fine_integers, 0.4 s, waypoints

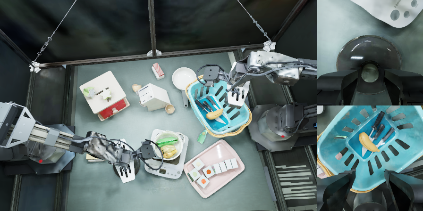R 80 -251 203, 1 0 -100, 94 -35 1, 44. L -94 156 30, -1 -2 -100, -98 -22 1, 25. Camera -202 22 878, 38 -2 -93, -9 -100 -2
7988,-25118,20331,25794,17873,201,4449,-9386,15575,3024,24406,-19508,104,2466

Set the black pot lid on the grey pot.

7976,-25141,20318,25786,17887,186,4490,-8034,11769,14181,24469,-19509,50,1196
